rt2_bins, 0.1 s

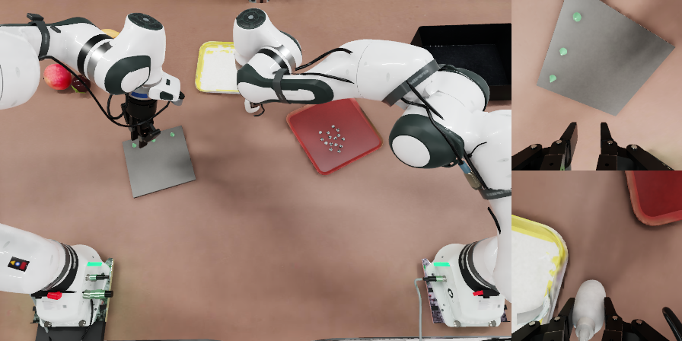R 521 39 47, 0 0 -100, -97 -25 0, 35. L 334 349 153, -30 30 -91, -70 -72 0, 29. Camera -93 15 1045, 35 1 -94, 0 -100 -1

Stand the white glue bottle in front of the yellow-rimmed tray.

0 128 127 129 127 128 128 63 128 128 128 128 128 128 172
